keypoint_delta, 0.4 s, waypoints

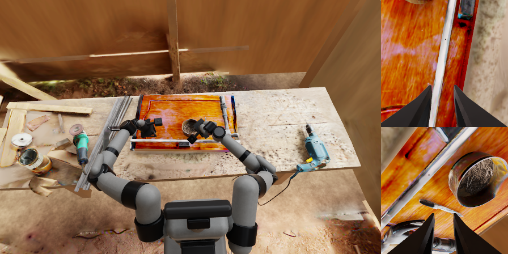R 54 1096 637, -9 94 32, -70 -29 66, 23. L -222 1096 624, 43 90 8, 17 1 -99, 27. Camera 1234, -1 85 52, 100 1 0

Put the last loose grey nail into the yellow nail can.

R500499501503501498497498504 L500500501502500494501501503
